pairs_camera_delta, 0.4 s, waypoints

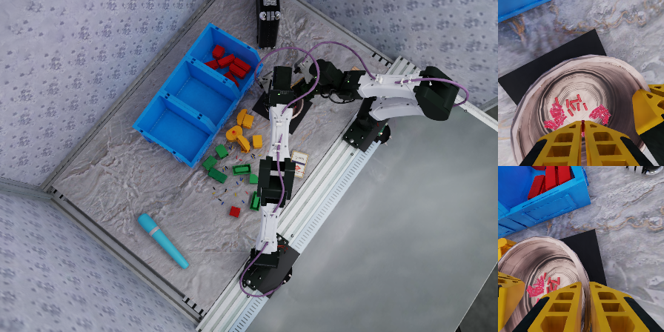R 163 -279 1306, -65 -12 75, 63 -64 44, 6. L 108 -227 1285, 8 -17 98, 84 -52 -16, 3. Camera 1290, 1 -20 -98

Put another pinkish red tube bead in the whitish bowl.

R: position x=+0 y=+0 z=+0 rotation rx=+0.3 ry=+0.2 rz=+0.1 grip=-5 | L: position x=+0 y=+0 z=-5 rotation rx=+0.4 ry=+0.0 rz=+0.0 grip=+15
